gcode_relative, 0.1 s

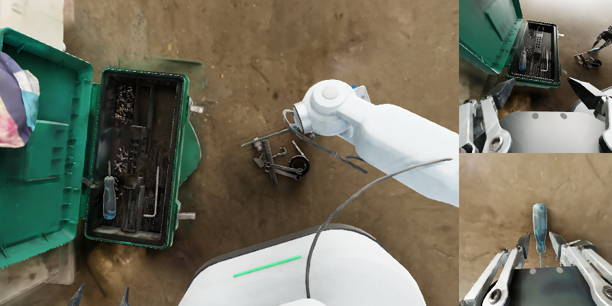R 319 -224 36, 1 0 -100, -100 1 -1, 43. L 127 332 294, 72 -26 -64, -34 -94 0, 101. Camera 284 -100 849, 4 14 -99, -34 -93 -15

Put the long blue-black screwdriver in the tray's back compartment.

T1 G91 G1 X-0.5 Y-0.8 Z-3.3 A0.0 B0.0 C0.0 S42.9
